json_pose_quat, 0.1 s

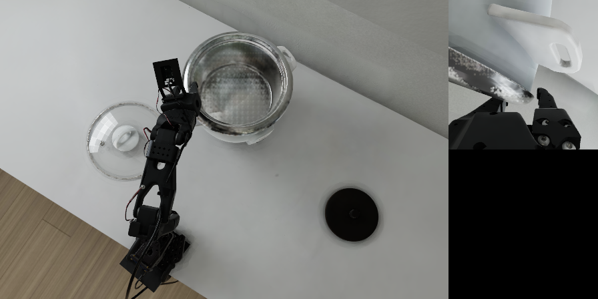R 265 138 171, 77 37 -53, -59 73 -35, 27. Camera 65 -112 891, 19 15 -97, 61 -79 0
{"arm": {"position": [0.265, 0.138, 0.171], "rotation": [0.486, -0.370, 0.792, 0.004], "gripper": 0.027}}

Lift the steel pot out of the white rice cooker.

{"arm": {"position": [0.262, 0.142, 0.178], "rotation": [0.475, -0.373, 0.797, 0.003], "gripper": 0.032}}
